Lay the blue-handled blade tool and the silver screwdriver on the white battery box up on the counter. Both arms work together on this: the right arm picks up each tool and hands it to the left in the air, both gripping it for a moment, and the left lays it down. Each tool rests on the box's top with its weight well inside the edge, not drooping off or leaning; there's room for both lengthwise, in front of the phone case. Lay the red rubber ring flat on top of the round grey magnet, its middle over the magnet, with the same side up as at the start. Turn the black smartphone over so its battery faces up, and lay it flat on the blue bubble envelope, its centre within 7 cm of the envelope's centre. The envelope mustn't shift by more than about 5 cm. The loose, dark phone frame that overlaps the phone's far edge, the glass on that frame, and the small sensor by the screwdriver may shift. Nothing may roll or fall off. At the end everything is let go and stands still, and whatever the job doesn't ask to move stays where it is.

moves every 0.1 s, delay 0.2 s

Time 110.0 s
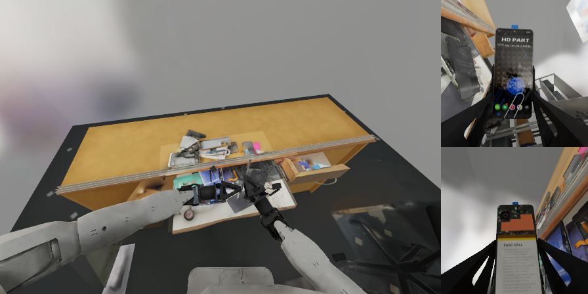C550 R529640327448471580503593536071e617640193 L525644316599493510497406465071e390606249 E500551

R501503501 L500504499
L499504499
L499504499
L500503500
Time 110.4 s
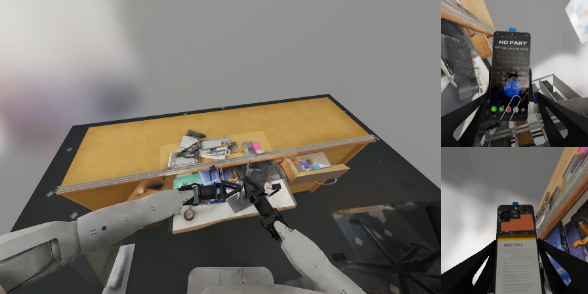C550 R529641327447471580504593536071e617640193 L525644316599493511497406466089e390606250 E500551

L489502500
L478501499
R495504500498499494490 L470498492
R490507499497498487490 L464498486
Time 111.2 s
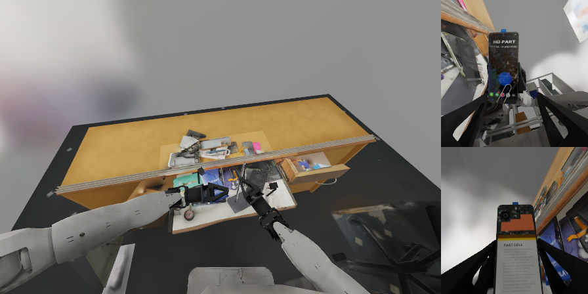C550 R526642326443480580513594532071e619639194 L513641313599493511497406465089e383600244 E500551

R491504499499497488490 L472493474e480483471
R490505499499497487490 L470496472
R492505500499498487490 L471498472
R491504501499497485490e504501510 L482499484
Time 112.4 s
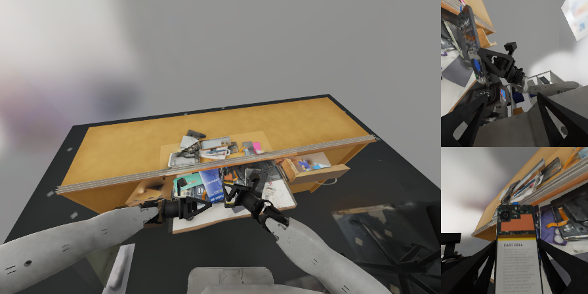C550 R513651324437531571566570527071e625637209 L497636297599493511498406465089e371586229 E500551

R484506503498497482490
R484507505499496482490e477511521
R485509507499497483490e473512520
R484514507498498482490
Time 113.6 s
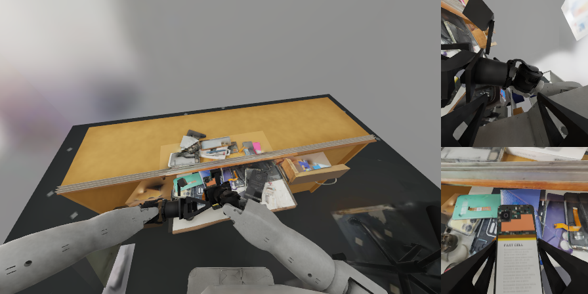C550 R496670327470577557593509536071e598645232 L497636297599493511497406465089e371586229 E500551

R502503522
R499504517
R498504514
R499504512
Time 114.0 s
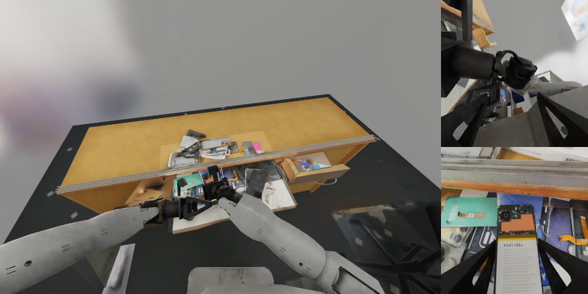C550 R495672333472577557593508536071e596644237 L497636297599493511497406465089e371586229 E500551

R500503510
R500505506
R500507504
R501509503
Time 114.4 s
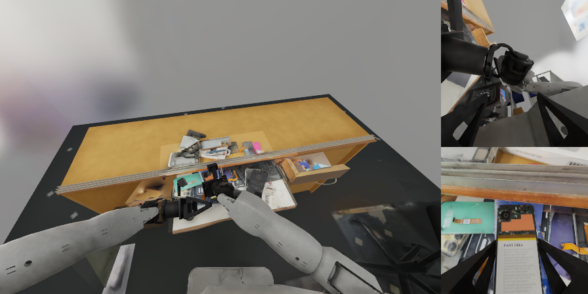C550 R494674337472577557593508536071e594644239 L497636297599493511497406465089e371586229 E500551

R501508503
R501504502
R502503502
R502503502
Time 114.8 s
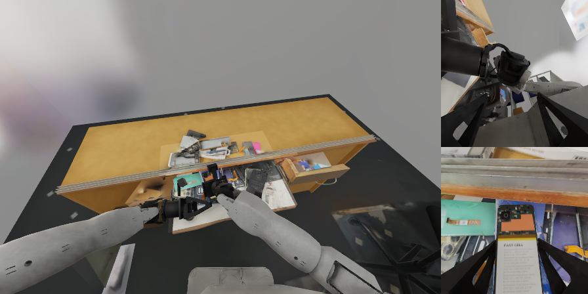C550 R494676337471577557593508536071e594644239 L497636297599493511497406465089e371586229 E500551

R502503502
R502503502
R501502502
R501502501
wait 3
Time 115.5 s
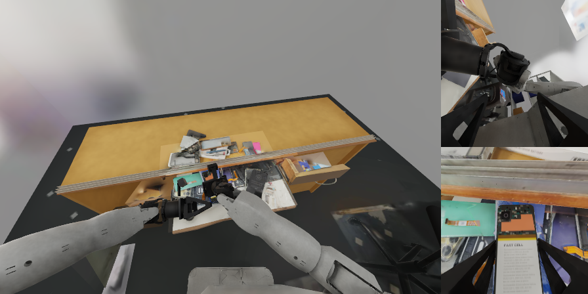C550 R494676338472577558593507536071e594644240 L497636297599493511497406465089e371586229 E500551

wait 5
R500501500500500500516
R500501500500500500516
R500502500499500500515
R500502500
hold
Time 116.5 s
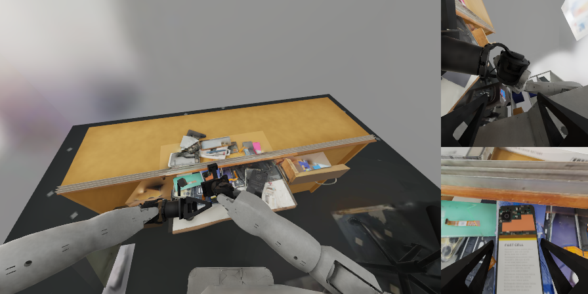C550 R494676338472576558593507536083e594644240 L497636297599493511497406465089e371586229 E500551

hold
R501502500
R502497497
R503493494
R506480488
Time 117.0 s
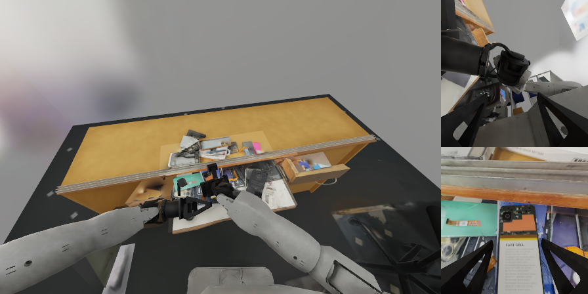C550 R494675338472577558593507536085e594644239 L497636297599493511497406465089e371586229 E500551

R509473482
R510467476
R511465475
R511463475
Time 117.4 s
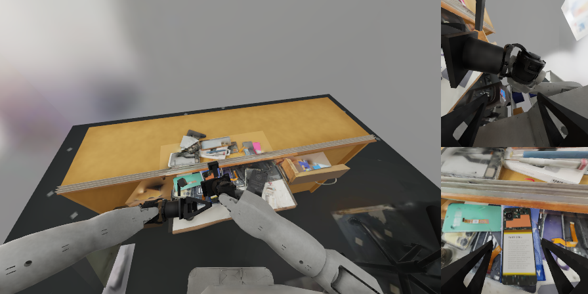C550 R496665334472576558593507535085e594645236 L497636297599493511497406465089e371586229 E500551

R511463475
R504479480e490498472
R496493485
R499499497 L500497501
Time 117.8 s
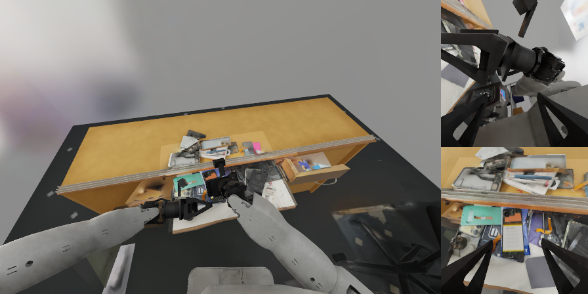C550 R502651327472576559594507535085e592647228 L497637297599493510497406465089e371587229 E500551

R502499501
hold
hold
hold
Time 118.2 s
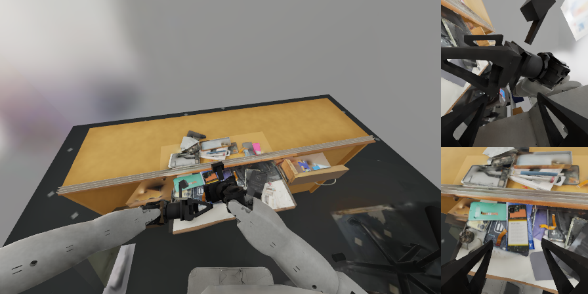C550 R500652324471576558593508536085e592647225 L498638296599493510497406465089e372588229 E500551

hold
hold
hold
hold
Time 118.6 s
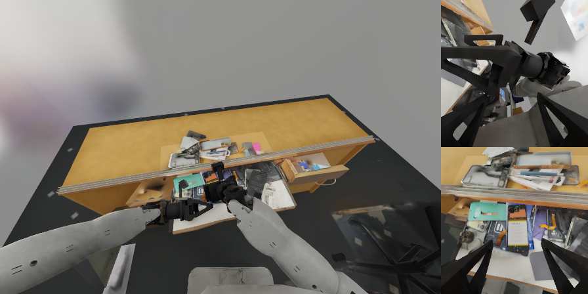C550 R500652324471576558593508536085e592647225 L498638297599493510497406465089e372588229 E500551

hold
hold
hold
hold
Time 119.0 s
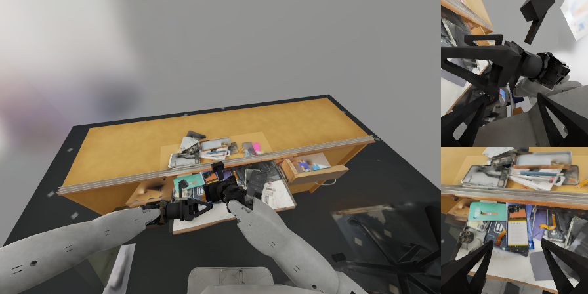C550 R500652324471576558593508536085e592647225 L498638297599493510497406465089e372588229 E500551

hold
hold
hold
hold
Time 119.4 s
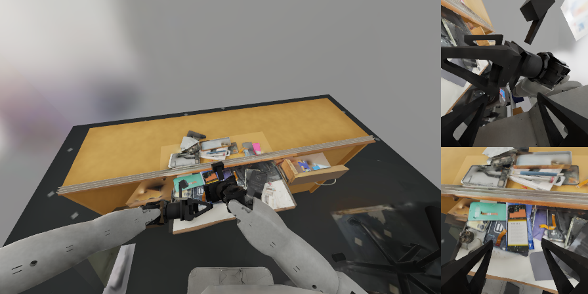C550 R500652324471576558593508536085e592647225 L498638297599493510497406465089e372588229 E500551

R500498500
L500498500
hold
hold
R500498500
hold
hold
R500498500
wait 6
R500498500
done
